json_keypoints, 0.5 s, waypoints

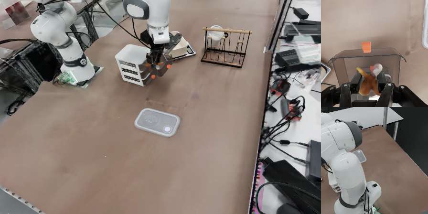R 471 83 119, -21 3 -98, -14 -99 0, 33. Camera 885 -609 708, -35 56 -75, 91 41 -12
{"arm": {"points": [495.9, 79.1, 235.9, 474.8, 109.3, 118.6, 467.5, 56.4, 118.5]}}

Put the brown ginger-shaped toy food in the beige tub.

{"arm": {"points": [508.4, 77.3, 251.6, 485.1, 90.9, 134.3, 482.4, 71.1, 134.2]}}
